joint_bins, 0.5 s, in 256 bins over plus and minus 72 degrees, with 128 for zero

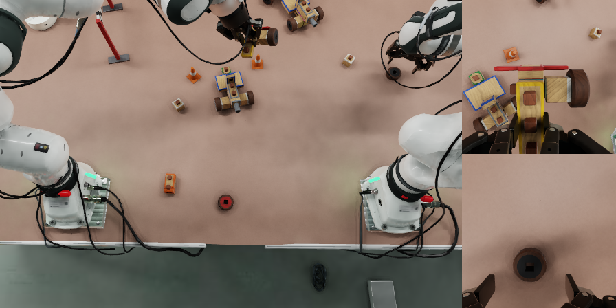R joints -36 7 24 -149 -6 156 22, 429 -606 56, 0 -1 -100, -45 -89 1, 87. L joints -11 14 -48 -112 1 141 -44, 364 -42 280, 1 -37 -93, -22 -91 36, 31. Camera -264 -1 1123, 31 1 -95, 1 -100 0

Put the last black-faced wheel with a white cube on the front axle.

131 134 124 129 121 133 133 250 128 128 128 128 128 128 128 0
